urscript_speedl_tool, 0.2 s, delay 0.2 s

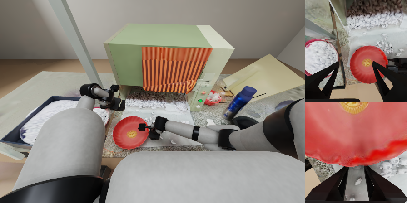R 1 680 322, -19 98 4, 17 0 99, 40. L -222 481 417, 7 90 42, 99 0 -17, 89. Base. Camera 698, 0 72 70, 100 0 0

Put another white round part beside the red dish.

speedl(in_tool([0.010, -0.001, -0.012, 0.00, 0.04, -0.05]), a=5) # right
rq_move(139) # right
speedl(in_tool([0.000, 0.000, 0.000, 0.00, 0.00, 0.00]), a=5) # left
rq_move(1) # left
set_base([0.000, 0.000, 0.00])
